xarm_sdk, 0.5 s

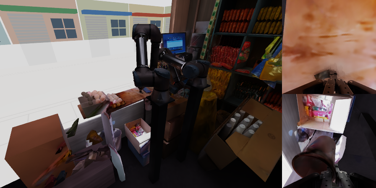R 303 87 -65, 8 65 -76, -98 -8 -16, 10. L 496 101 15, 0 0 -100, 99 14 0, 1. Camera -638 843 717, 73 -48 -48, -55 -83 0
right.set_servo_cartesian([302.7, 87.4, -65.4, -167.8, 39.1, -77.8])
right.set_gripper_position(92)
left.set_servo_cartesian([496.0, 100.6, 15.0, -179.8, 0.0, 97.9])
left.set_gripper_position(6)

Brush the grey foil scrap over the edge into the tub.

right.set_servo_cartesian([302.7, 87.5, -65.4, -167.8, 39.1, -77.8])
right.set_gripper_position(0)
left.set_servo_cartesian([482.2, 96.8, 14.8, -179.8, 0.0, 96.4])
left.set_gripper_position(0)
